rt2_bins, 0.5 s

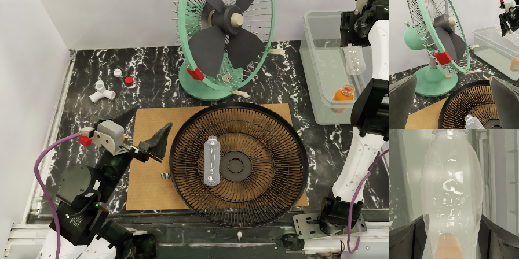R 514 -491 197, 63 -20 -75, -19 -98 10, 54. L 199 150 377, 76 -59 27, -61 -79 0, 87. Camera -171 63 942, 50 -1 -86, -11 -99 -5

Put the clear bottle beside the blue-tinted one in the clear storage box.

0 137 118 71 122 148 133 213 128 128 128 128 128 128 0
